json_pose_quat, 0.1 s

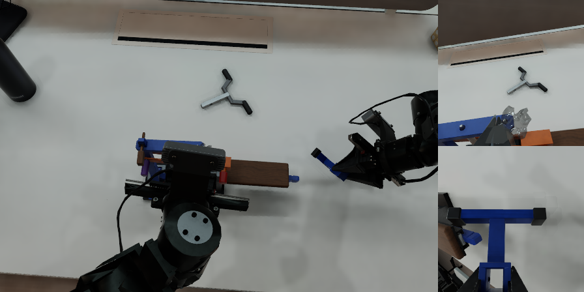R 427 -221 81, 1 67 -74, -23 -72 -65, 21. L 381 46 234, 95 -3 -30, -7 -99 -13, 0. Camera 149 0 765, 42 2 -91, 5 -100 0
{"right": {"position": [0.427, -0.221, 0.081], "rotation": [0.356, -0.927, 0.109, 0.036], "gripper": 0.021}, "left": {"position": [0.381, 0.046, 0.234], "rotation": [0.029, -0.802, 0.066, -0.592], "gripper": 0.000}}

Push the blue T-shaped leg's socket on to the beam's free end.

{"right": {"position": [0.427, -0.210, 0.088], "rotation": [0.358, -0.880, 0.290, 0.111], "gripper": 0.000}, "left": {"position": [0.370, -0.006, 0.196], "rotation": [0.018, -0.780, 0.028, -0.625]}}
